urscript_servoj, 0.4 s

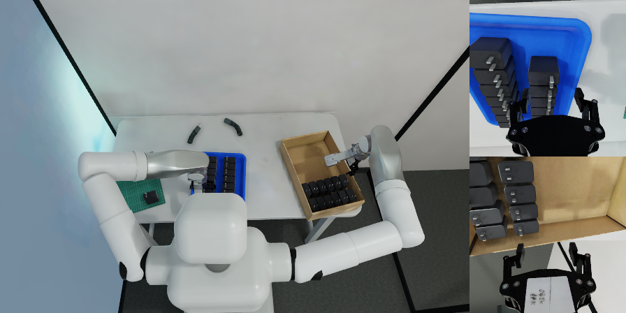R joints 117 73 -122 -72 7 -17 71, 454 -517 168, 21 2 -98, 95 24 21, 68. L joints -117 28 126 -111 1 -13 -60, 367 96 107, 13 0 -99, 0 100 0, 69. Camera -164 -40 1218, 53 0 -85, 0 -100 0
servoj([2.0386, 1.2686, -2.1348, -1.2595, 0.1163, -0.2921, 1.2473]) # right
rq_move(5) # right
servoj([-2.0400, 0.4864, 2.1972, -1.9305, 0.0221, -0.2329, -1.0450]) # left
rq_move(1) # left

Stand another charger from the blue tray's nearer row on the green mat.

rq_move(1) # right
servoj([-2.0298, 0.4513, 2.1847, -1.9128, 0.0300, -0.2563, -1.0378]) # left
rq_move(2) # left
